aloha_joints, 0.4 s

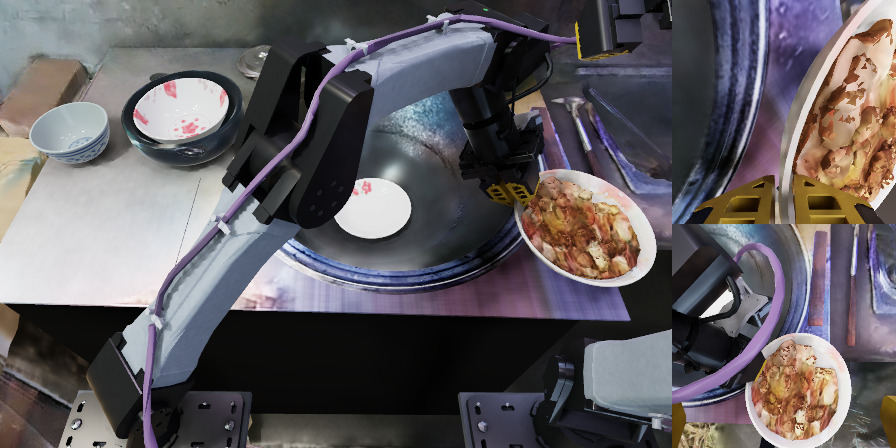R joints -12 76 98 -83 -6 -12, 273 -273 321, 49 0 -87, 2 -100 1, 93. L joints -49 143 133 -68 34 -26, 278 -226 92, -30 -49 -82, -34 -74 58, 5. Camera -105 13 559, 59 2 -81, 1 -100 -2
[-0.849, 2.504, 2.326, -1.183, 0.586, -0.461, 0.06, -0.209, 1.331, 1.709, -1.452, -0.099, -0.212, 1.00]

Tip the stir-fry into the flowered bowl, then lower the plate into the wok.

[-0.847, 2.489, 2.331, -1.183, 0.584, -0.458, 0.00, -0.209, 1.331, 1.709, -1.452, -0.099, -0.212, 1.00]
